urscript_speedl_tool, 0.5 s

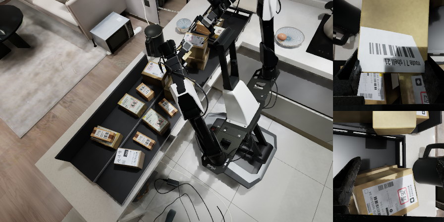R 94 636 731, -68 66 -31, -70 -46 55, 91. L -11 686 631, 10 65 75, 74 45 -49, 62. Camera 929, -10 90 42, 99 11 0

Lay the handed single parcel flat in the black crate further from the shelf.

speedl(in_tool([0.028, -0.006, 0.019, 0.01, 0.02, -0.06]), a=5) # right
rq_move(24) # right
speedl(in_tool([0.029, 0.008, 0.026, -0.02, 0.01, 0.03]), a=5) # left
rq_move(201) # left
